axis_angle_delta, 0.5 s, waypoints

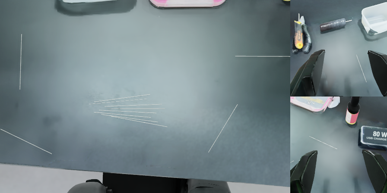R 245 -262 121, 68 38 -62, 47 -88 -3, 58. L 284 268 163, 72 -26 -65, -28 -96 6, 57. Camera 150 6 717, 9 -1 -100, 3 -100 1

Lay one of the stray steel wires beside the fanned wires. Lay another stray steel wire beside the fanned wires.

right position: 1.8 2.9 -3.2; rotation: -0.34 0.38 0.86 29.9; gripper: 5.6
left position: -2.6 -6.7 -12.5; rotation: 0.23 0.73 0.65 27.5; gripper: 5.6
